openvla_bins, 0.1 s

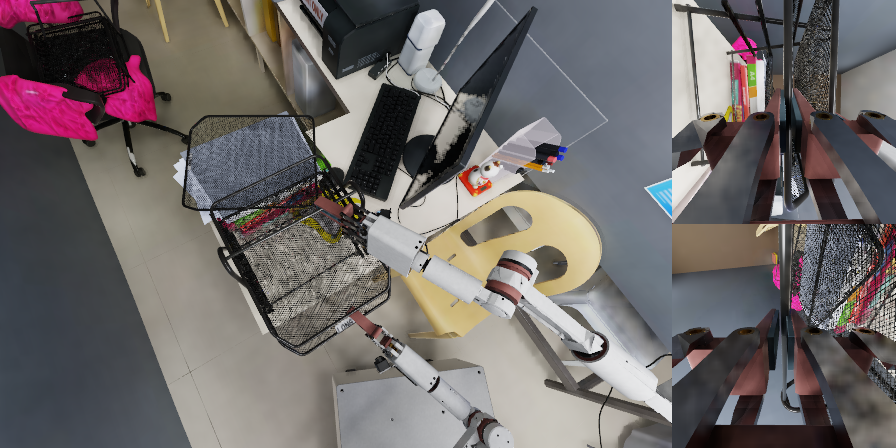R -22 -33 527, -80 -47 38, 7 54 84, 6. L 39 191 597, -76 -64 10, 11 -27 -96, 4. Base. Head 20 38. Camera 796, 9 -30 -95

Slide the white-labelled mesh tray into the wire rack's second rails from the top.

128 128 128 128 128 128 0 128 127 128 129 129 128 0 128 128 128 128 128
